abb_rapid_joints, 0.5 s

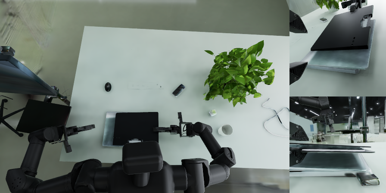R joints -9 -48 32 -85 -94 61 42, 286 -94 72, 3 99 -13, -5 -13 -99, 16. L joints 41 71 28 -98 -82 -59 33, 296 339 134, 30 -78 -54, 2 58 -82, 60. Camera 57 -14 1343, 36 -1 -93, 0 -100 1
T_ROB_R: MoveAbsJ [-8.7,-48.3,31.6,-84.6,-93.5,61.1,41.6], vmax, fine, tool0;
T_ROB_R: g_MoveTo 16.1;
T_ROB_L: MoveAbsJ [40.6,71.4,27.8,-97.6,-81.9,-59.3,32.8], vmax, fine, tool0;
T_ROB_L: g_MoveTo 60.3;

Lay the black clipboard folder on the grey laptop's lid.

T_ROB_R: MoveAbsJ [-8.7,-48.2,31.5,-84.7,-93.7,60.9,42.2], vmax, fine, tool0;
T_ROB_R: g_MoveTo 0.0;
T_ROB_L: g_MoveTo 60.4;
